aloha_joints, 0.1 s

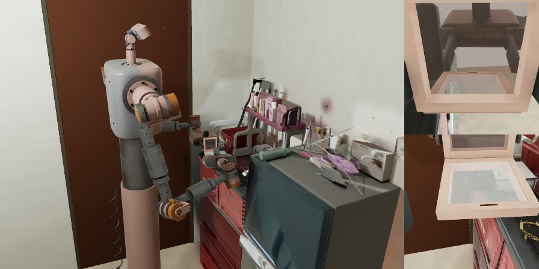R joints 101 -74 -104 -91 88 69 -74, 360 -81 129, 18 95 -26, 98 -19 -1, 77. L joints -97 -88 113 -89 -95 74 85, 385 20 149, -13 -99 4, -99 13 0, 69. Camera -337 -1654 877, 35 87 -34, 93 -38 0
[-1.700, -1.540, 1.972, -1.555, -1.664, 1.299, 1.484, 0.88, 1.768, -1.293, -1.815, -1.592, 1.541, 1.206, -1.297, 0.99]

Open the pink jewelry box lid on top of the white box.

[-1.561, -1.520, 1.903, -1.672, -1.644, 1.159, 1.517, 0.75, 1.756, -1.244, -1.778, -1.622, 1.586, 1.245, -1.294, 1.00]
